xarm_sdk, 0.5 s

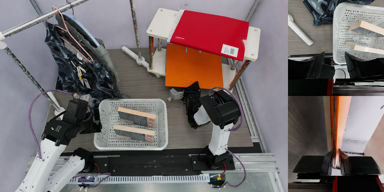R 404 -268 91, 99 -8 -12, 12 -1 99, 16. L 143 256 170, 55 -9 -83, -1 -99 11, 72. Camera -175 4 961, 51 2 -86, -2 -100 -3
right.set_servo_cartesian([403.7, -268.3, 90.9, 96.8, 0.0, 85.2])
right.set_gripper_position(152)
left.set_servo_cartesian([142.6, 256.0, 169.6, 172.6, -33.5, 3.6])
left.set_gripper_position(697)

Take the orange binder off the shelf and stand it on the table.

right.set_servo_cartesian([405.8, -271.4, 93.9, 97.3, 0.3, 84.4])
right.set_gripper_position(0)
left.set_servo_cartesian([142.6, 256.1, 169.5, 172.7, -33.4, 3.6])
left.set_gripper_position(701)
